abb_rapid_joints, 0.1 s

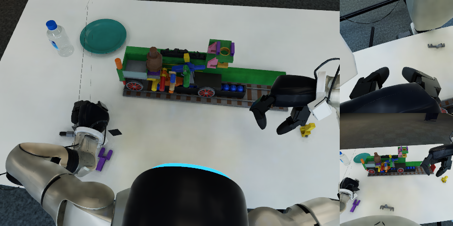R joints -71 -77 70 22 46 -54 67, 235 -181 205, -47 11 -88, 19 98 2, 25, tips -15 63 132, -15 96 129, -51 38 63. L joints -37 65 -108 -7 39 74 24, 282 313 19, 34 70 -63, 90 -44 1, 37, tips 6 57 127, 7 101 134, 43 37 57. Camera -4 10 699, 44 6 -90, 14 -99 0
T_ROB_R: MoveAbsJ [-70.9,-77.1,70.4,21.6,46.4,-54.2,67.4], vmax, fine, tool0;
T_ROB_R: g_MoveTo 25.1;
T_ROB_R: Set_thumb [-15.2,62.9,132.0];
T_ROB_R: Set_index [-15.4,95.6,129.4];
T_ROB_R: Set_middle [-50.7,38.3,62.9];
T_ROB_L: MoveAbsJ [-37.0,65.0,-107.9,-6.7,39.2,74.3,23.6], vmax, fine, tool0;
T_ROB_L: g_MoveTo 36.7;
T_ROB_L: Set_thumb [5.8,56.8,127.3];
T_ROB_L: Set_index [6.7,101.5,133.9];
T_ROB_L: Set_middle [42.7,37.0,57.3];

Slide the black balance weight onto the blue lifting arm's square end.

T_ROB_R: g_MoveTo 30.3;
T_ROB_R: Set_thumb [-15.2,63.2,132.0];
T_ROB_R: Set_index [-15.2,94.9,129.2];
T_ROB_L: MoveAbsJ [-35.8,64.4,-106.8,-4.3,38.1,72.3,25.4], vmax, fine, tool0;
T_ROB_L: g_MoveTo 0.0;
T_ROB_L: Set_thumb [4.4,62.3,126.2];
T_ROB_L: Set_index [5.6,97.0,132.7];
T_ROB_L: Set_middle [42.7,37.0,57.2];
